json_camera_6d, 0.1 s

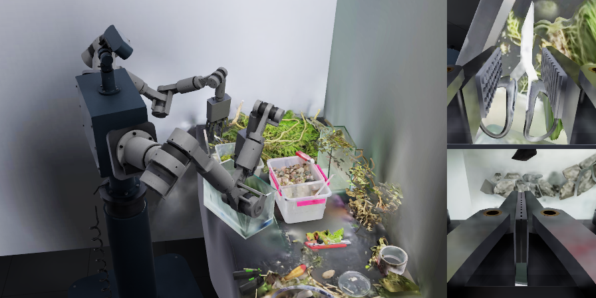R 64 110 1879, -14 75 65, 60 58 -55, 0. L -33 -60 2301, -8 73 67, 83 -33 46, 31. Camera 1315, 0 -83 -56
{"right": {"position": [0.064, 0.110, 1.879], "rotation": [0.787, -0.317, 0.529, 0.601, 0.584, -0.546], "gripper": 0.000}, "left": {"position": [-0.033, -0.060, 2.301], "rotation": [-0.557, -0.593, 0.582, 0.827, -0.329, 0.455], "gripper": 0.031}}

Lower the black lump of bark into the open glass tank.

{"right": {"position": [0.058, 0.118, 1.882], "rotation": [0.781, -0.300, 0.547, 0.606, 0.574, -0.550], "gripper": 0.000}, "left": {"position": [-0.036, -0.055, 2.304], "rotation": [-0.548, -0.602, 0.581, 0.832, -0.314, 0.458], "gripper": 0.000}}
